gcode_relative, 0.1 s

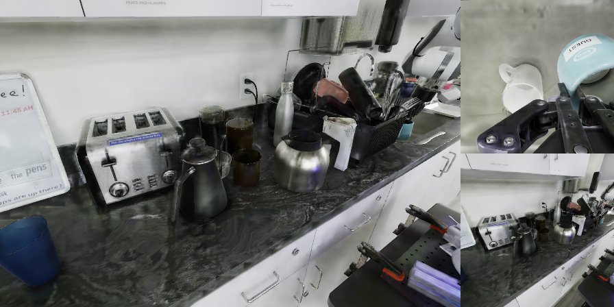R 461 -581 173, 17 -2 -99, 5 100 -1, 10. Camera 54 634 583, 75 -44 -50, -52 -85 -3

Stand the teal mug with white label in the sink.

G91 G1 X-0.1 Y-0.6 Z-6.8 A0.0 B0.1 C0.2 S0.4
